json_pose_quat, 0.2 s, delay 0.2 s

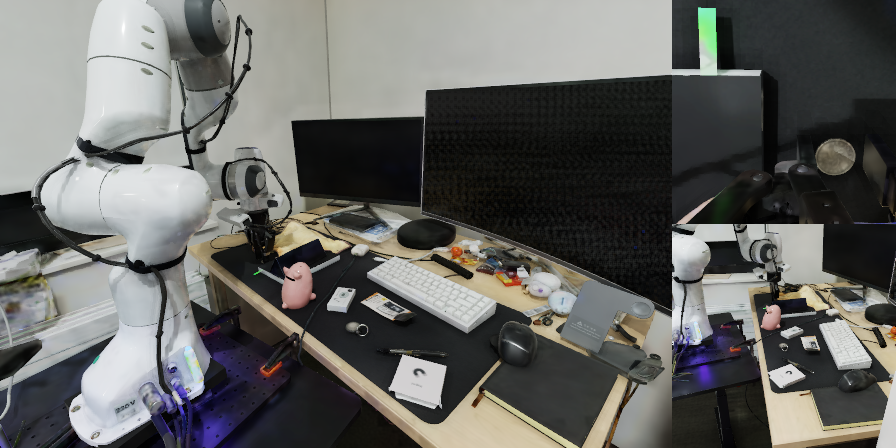R 430 229 20, 0 0 -100, 14 99 0, 33. Camera -214 -557 488, 75 56 -35, 59 -81 -4
{"arm": {"position": [0.430, 0.229, 0.020], "rotation": [0.001, 0.071, 0.997, 0.001], "gripper": 0.033}}

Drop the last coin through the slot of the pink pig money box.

{"arm": {"position": [0.429, 0.230, 0.009], "rotation": [0.001, 0.076, 0.997, 0.000]}}
